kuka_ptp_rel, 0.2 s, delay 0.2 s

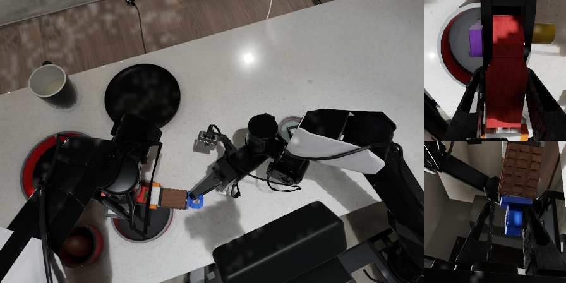R joints 36 129 -49 -88 69 76, 275 47 128, -23 97 12, 2 13 -99, 24. L joints -38 114 -109 74 25 -99, 335 172 129, 9 19 -98, 87 -49 -1, 34. Camera 186 51 718, 29 -13 -95, -41 -91 0

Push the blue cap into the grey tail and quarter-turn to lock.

R: PTP_REL {A1 -1.61, A2 -0.40, A3 0.85, A4 -0.63, A5 1.45, A6 0.21}
R: GRIP(24.7)
L: PTP_REL {A1 -0.08, A2 -0.03, A3 0.59, A4 -0.49, A5 0.03, A6 -0.07}
L: GRIP(0.0)
